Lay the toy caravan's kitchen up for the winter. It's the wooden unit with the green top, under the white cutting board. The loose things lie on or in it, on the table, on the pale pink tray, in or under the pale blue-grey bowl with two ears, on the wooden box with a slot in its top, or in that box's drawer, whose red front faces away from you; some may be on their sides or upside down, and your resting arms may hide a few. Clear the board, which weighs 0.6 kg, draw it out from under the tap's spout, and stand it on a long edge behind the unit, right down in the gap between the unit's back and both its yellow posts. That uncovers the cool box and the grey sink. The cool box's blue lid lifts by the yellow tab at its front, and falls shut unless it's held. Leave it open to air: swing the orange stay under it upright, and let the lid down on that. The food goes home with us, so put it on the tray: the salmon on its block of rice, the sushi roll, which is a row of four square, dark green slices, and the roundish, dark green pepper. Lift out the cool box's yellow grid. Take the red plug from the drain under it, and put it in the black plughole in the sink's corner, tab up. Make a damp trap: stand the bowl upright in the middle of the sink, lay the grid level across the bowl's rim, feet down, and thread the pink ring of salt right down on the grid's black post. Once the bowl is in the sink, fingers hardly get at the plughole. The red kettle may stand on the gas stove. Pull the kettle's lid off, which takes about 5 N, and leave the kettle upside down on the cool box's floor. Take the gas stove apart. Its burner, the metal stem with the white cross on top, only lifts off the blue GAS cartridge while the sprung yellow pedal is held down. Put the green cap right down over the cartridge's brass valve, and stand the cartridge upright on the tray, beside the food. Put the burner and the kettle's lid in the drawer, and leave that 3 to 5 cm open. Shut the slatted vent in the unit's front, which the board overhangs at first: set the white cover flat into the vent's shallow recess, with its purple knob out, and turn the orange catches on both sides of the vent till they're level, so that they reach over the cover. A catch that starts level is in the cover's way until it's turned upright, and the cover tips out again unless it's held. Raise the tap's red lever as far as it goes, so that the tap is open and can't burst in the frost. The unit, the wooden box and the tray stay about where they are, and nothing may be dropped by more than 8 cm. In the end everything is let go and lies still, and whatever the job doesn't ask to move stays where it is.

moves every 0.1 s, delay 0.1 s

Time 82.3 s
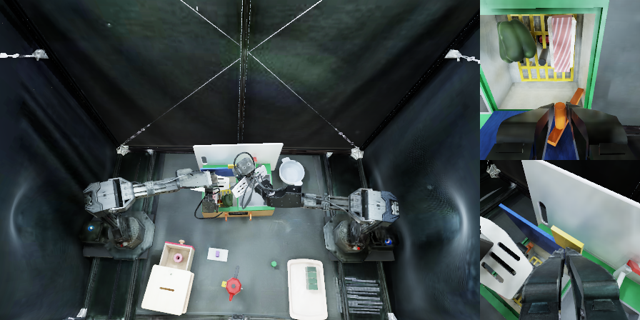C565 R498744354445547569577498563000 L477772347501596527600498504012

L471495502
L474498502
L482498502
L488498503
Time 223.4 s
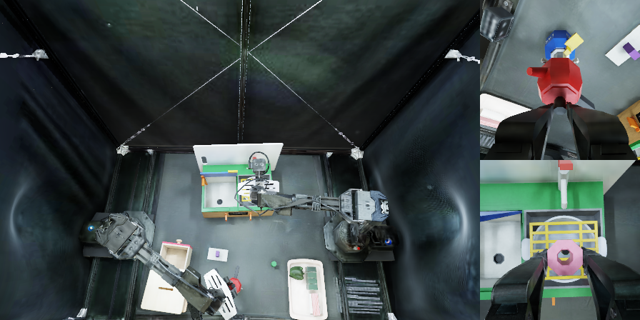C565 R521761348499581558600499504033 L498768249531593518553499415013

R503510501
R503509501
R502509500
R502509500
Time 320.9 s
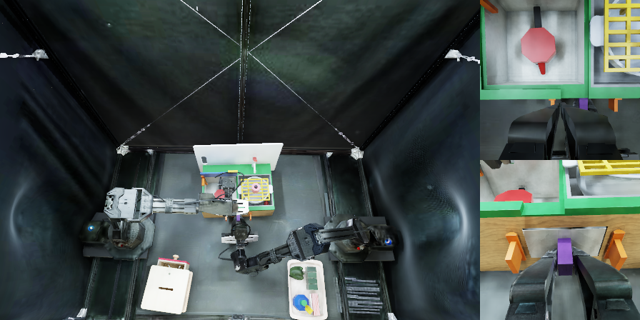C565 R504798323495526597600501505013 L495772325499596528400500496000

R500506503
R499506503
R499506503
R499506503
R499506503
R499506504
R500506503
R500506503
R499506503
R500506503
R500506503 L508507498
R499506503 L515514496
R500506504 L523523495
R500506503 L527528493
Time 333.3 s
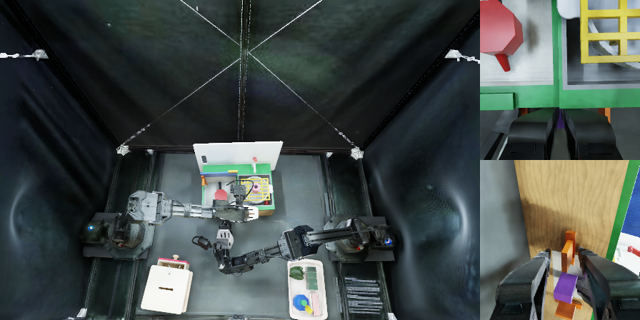C565 R492800321497533594498406533029 L505790324500596528400501496000

R498499496
R498499496
R499499497
R499499497
R499499497
R499499497
R499499497
R499499497
R499499497
R499499497
R499499497
R499499497
R499496488
R500492479
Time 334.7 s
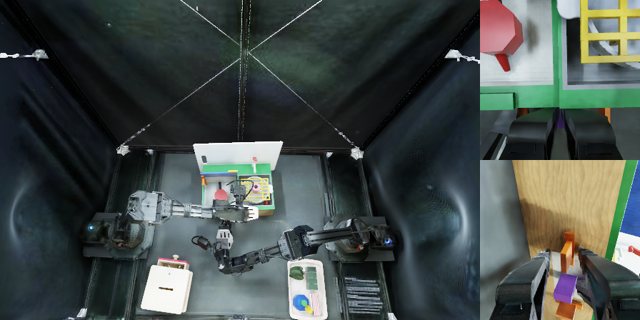C565 R492800321497533594500406533029 L505790324500596528400501496000

R505491466500501507500
R509491454501503515500
R516492453501506526500
R522494457502507532500
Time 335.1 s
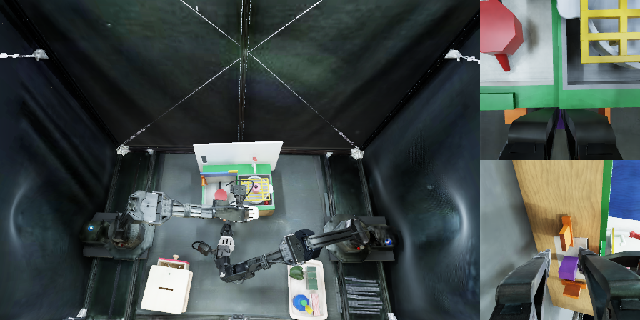C565 R494797312497532595515407532029 L505790324500596528400501496000

R525497463502508534500
R527499466502509534500
R527500475502509535500
R527500486503509535500
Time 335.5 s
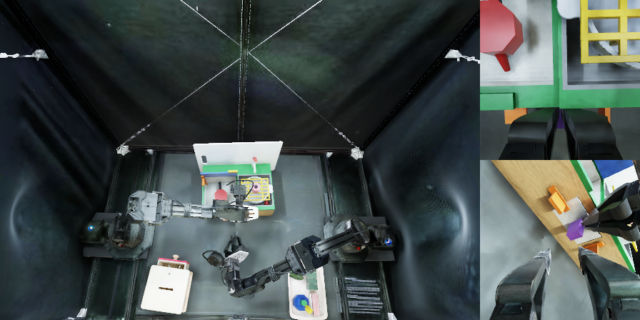C565 R501796301494529596559424527029 L505790324500596528400501496000

R527501503503510534500
R526502516503510534500
R526502525503509534500
R525503530502509533500
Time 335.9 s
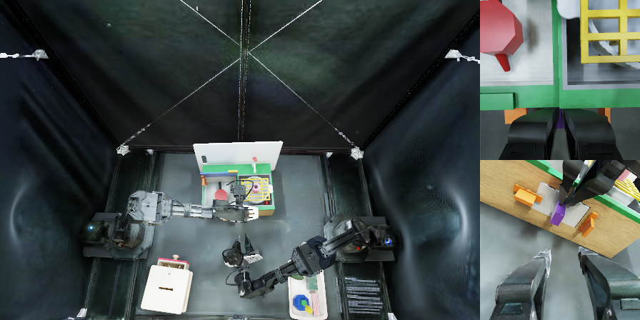C565 R509796302494524597590460515029 L505790324500596528400501496000

R523503532502509529500
R520504531502508524500
R514506529502504513500
R508507527502501504500
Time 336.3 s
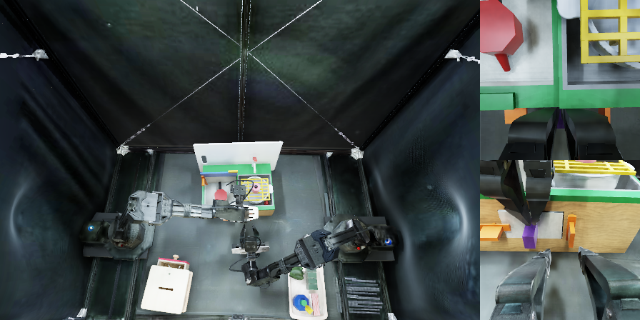C565 R515796313496522598600497505029 L505790324500596528400501496000

R505507523
R504506519
R504504511
R504503504
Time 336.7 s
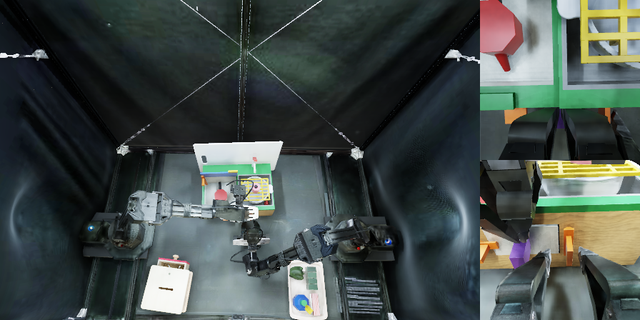C565 R516797322496521598600501504029 L505790324500596528400501496000

R503503500500500498471
R503502499500500498471
R503502499501500498485
R499502499501498498495
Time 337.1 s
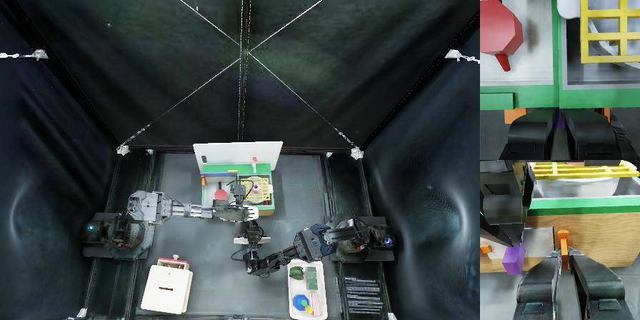C565 R517797322498521598600500502006 L505790324499596528400501496000

R500502499501498498494
R499502499501498498494
R499502499500497493494
R499502499499495488494
R499502499498493478494
R499502500497491471495
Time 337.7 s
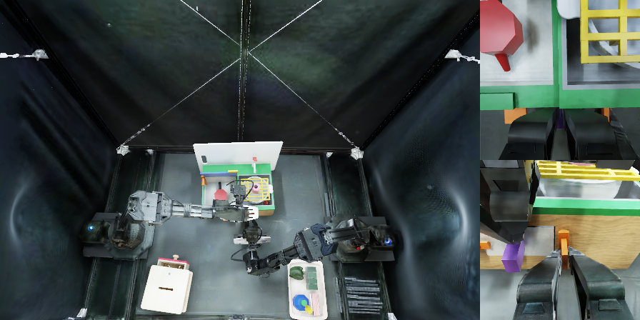C565 R517797322498522598600491504006 L505790324499596528400501496000

R499502500497489466494
R499502500497489464494
R500502500497488463494
R500502500497488462493
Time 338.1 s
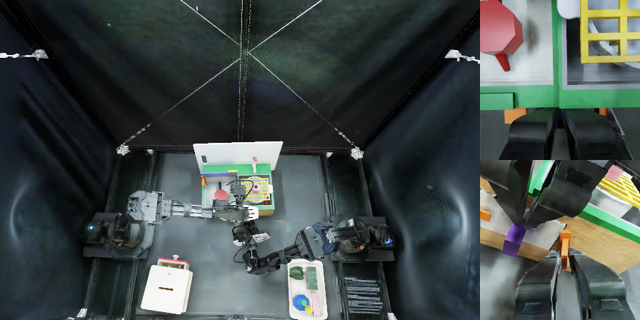C565 R517798322497527596586452516007 L505790324499596528400501496000

R500502499497487462493
R500501500497487463492
R500501500498488464492
R501501499499487464491
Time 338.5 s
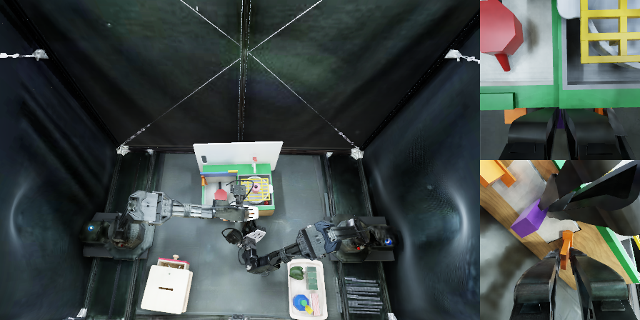C565 R517799322497531595552419529009 L505790324499596528400501496000

R501501500499488466491
R501501499500489469491
R501501500500492476491
R500500500500494483490
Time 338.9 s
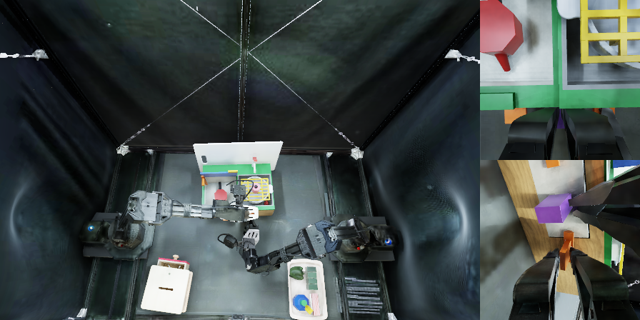C565 R518799321496533594512407534010 L505790324500596528400501496000

R501500500500497491490
R501500500500499495490
R500500500500499498520
R501500500500500498520
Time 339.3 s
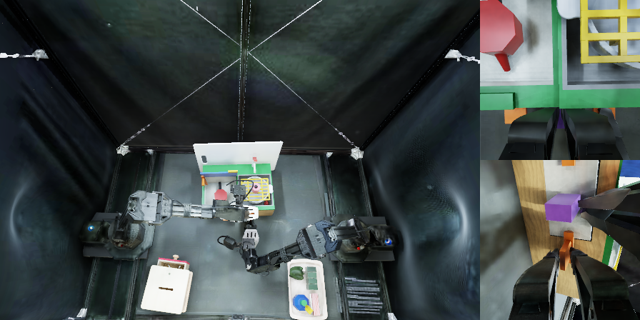C565 R518799321496534594501406534012 L505790324500596528400501496000

R501500500500500499516
hold
hold
hold
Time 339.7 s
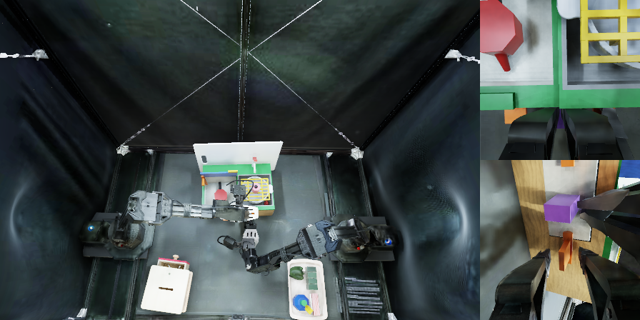C565 R518799321496534594500406534029 L505790324500596528400501496000

hold
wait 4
R500499492
R500496485
R500487473 L500494496
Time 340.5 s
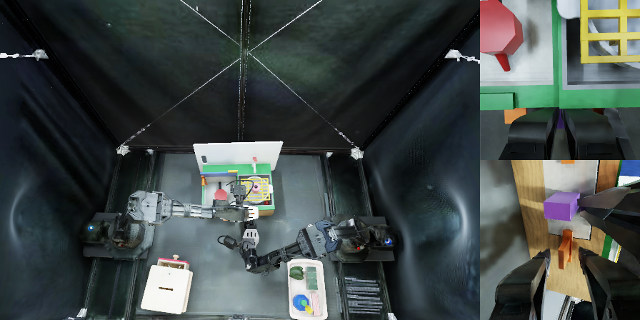C565 R518799321497534594500406534029 L505790324500596528400501496000

R500479462 L500489492
R499469462 L496474485500500500514
R498463466 L493461477500500499506
R498468476 L470454475499500498512
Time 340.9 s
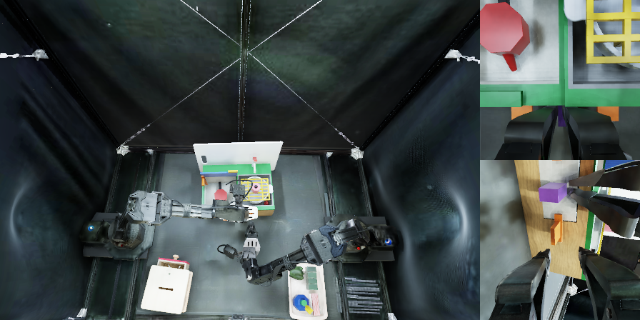C565 R519790309497533594499406533029 L503786324496596529400498494008

R499476483 L449455471499502497508
R499486490 L439463471498503498517
R499493494 L439471470498505499512
R498497496 L453480473498504500511
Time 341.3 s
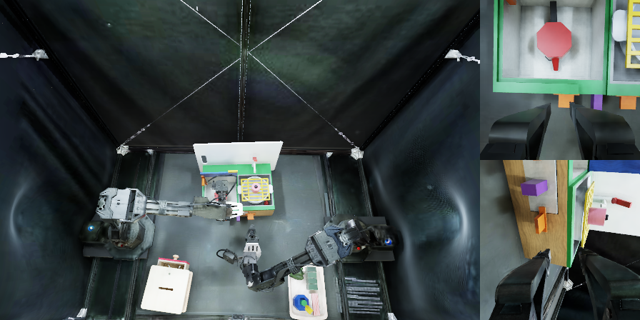C565 R519784306498533594499406533029 L487772322498595530400501492022

R498497496 L466488475498504500505
R498497496 L482496478498504501500
R498497496 L492500479498504501500
R498498496 L497502480497504501500
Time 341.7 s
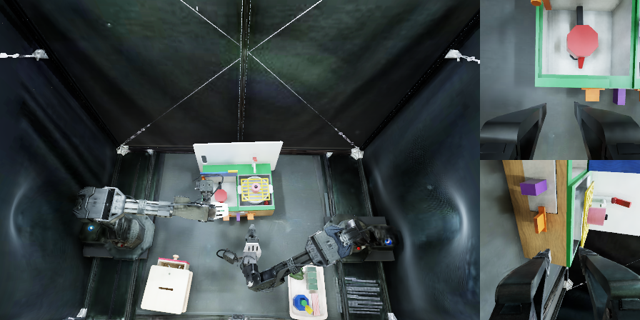C565 R519784306498533594499406533029 L476767320499595530400501492029

R498498496 L499503480498504501500
R499498496 L500503480498504500500
R499498497 L499503480498504501500
R499498497 L500502481498504500500
R499498497 L500503481498504501500
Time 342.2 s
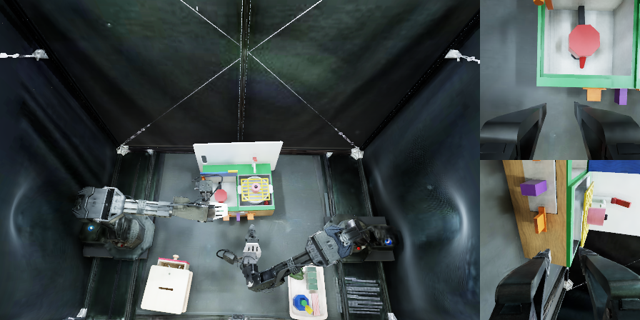C565 R519784306497533594500406533029 L476767320499595530400501492029

R499499497 L500503481498504501500
R499499498 L500503481498504501500
R499499498 L500502481498504500500
R499499498 L500502481498504500500
R499499498 L499502484498503501500
R499499498 L499502487498502500500
R499499498 L499502488498502500500
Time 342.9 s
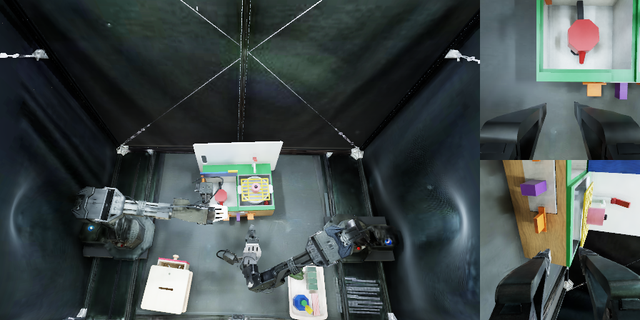C565 R519784306497533594500406533029 L476767318499596530400501494029

R499499499 L500502488498502500500
L500502488498503500500
L500502488498503500500
L500502488
L500502488
L500501489
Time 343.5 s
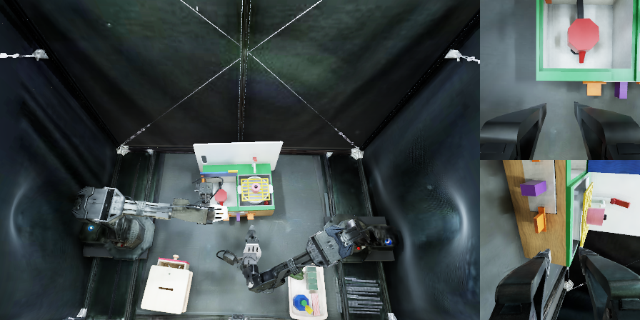C565 R518784305497534594500406534029 L476767318500596529400502494029

L500502489
L500501489
L500501489
L500501489
L500501489
L500501489
L499501491
L500501493
L500501496
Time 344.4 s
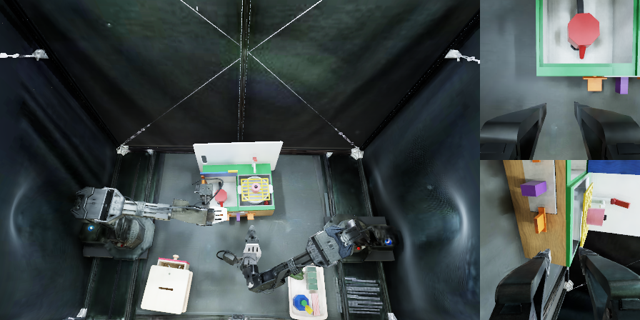C565 R518784305497534594500406534029 L476767316500596528400501495029

L500501498
L500501498
L500501498
L500501498
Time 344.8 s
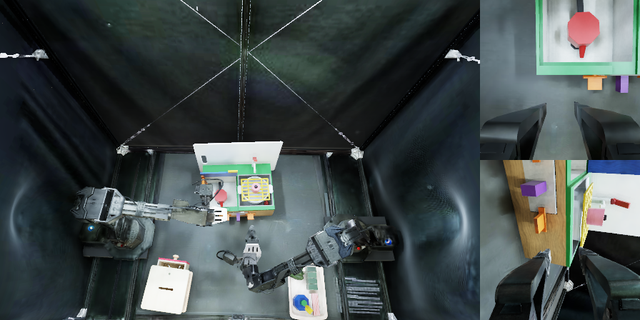C565 R518784305497534594500406534029 L476767316500596528400501495029

done
